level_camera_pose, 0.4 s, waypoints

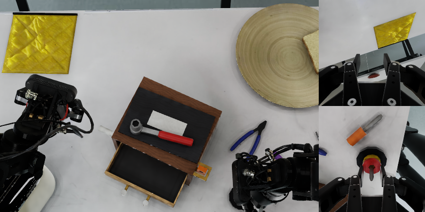R 194 1139 175, -25 97 0, 0 0 -100, 33. L -221 975 374, -1 76 65, -94 -22 25, 45. Camera 1175, 0 94 33, 100 0 0
R549785294475597500500500400033 L445744343499576565406478525045

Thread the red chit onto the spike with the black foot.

R548785294475597500500500400046 L445744343499576565406478525046
